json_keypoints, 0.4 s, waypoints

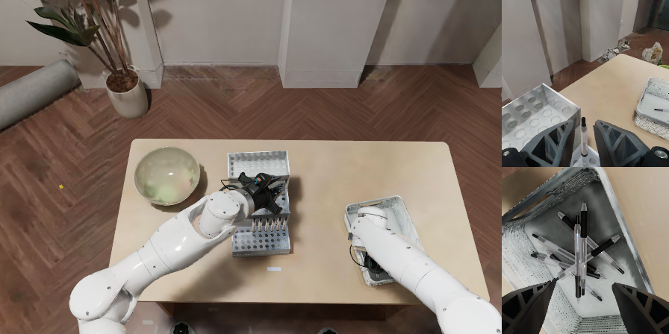R 498 -359 111, 17 -35 -92, 24 92 -30, 55. L 606 -43 280, 64 -59 -48, -69 -72 -3, 16. Camera 68 8 1300, 50 2 -87, 6 -100 0
{"right": {"points": [477.5, -317.8, 221.3, 489.3, -394.1, 122.0, 507.1, -324.6, 99.3]}, "left": {"points": [528.7, 27.9, 338.1, 593.4, -56.5, 279.5, 618.3, -30.2, 280.4]}}

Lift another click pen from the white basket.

{"right": {"points": [477.6, -317.8, 221.3, 489.3, -394.1, 122.0, 507.2, -324.7, 99.3]}, "left": {"points": [529.1, 29.9, 339.2, 593.7, -54.5, 280.7, 618.4, -28.4, 281.3]}}
